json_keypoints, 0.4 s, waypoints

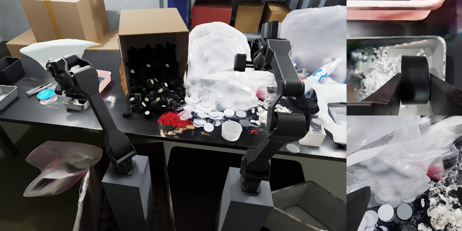R 354 -228 271, 75 -1 -66, 0 -100 2, 86. L 335 560 46, 42 -3 -91, -10 -99 -1, 20. Camera -485 -30 714, 75 12 -65, 16 -99 0
{"right": {"points": [263.8, -226.9, 350.0, 354.2, -175.1, 270.3, 354.4, -281.1, 272.1]}, "left": {"points": [284.6, 563.7, 155.0, 333.1, 540.0, 46.0, 337.2, 579.6, 46.5]}}

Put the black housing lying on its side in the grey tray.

{"right": {"points": [263.8, -226.8, 350.2, 354.2, -174.9, 270.6, 354.4, -280.9, 272.3]}, "left": {"points": [284.8, 564.1, 152.9, 333.3, 541.9, 43.8, 337.2, 578.0, 44.3]}}
